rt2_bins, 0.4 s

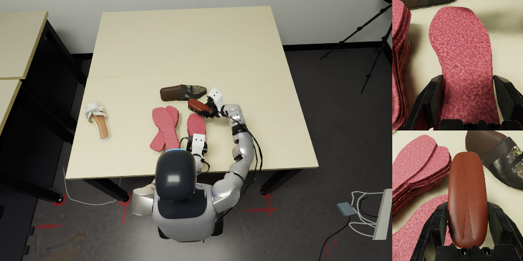R 431 -95 139, 47 72 -52, 81 -59 -7, 43. L 295 -61 73, 86 -10 -50, -16 -98 -8, 58. Camera -139 -43 1031, 46 -1 -89, -5 -100 -1

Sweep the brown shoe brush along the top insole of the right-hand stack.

0 127 127 128 128 128 128 255 128 128 128 128 128 128 114
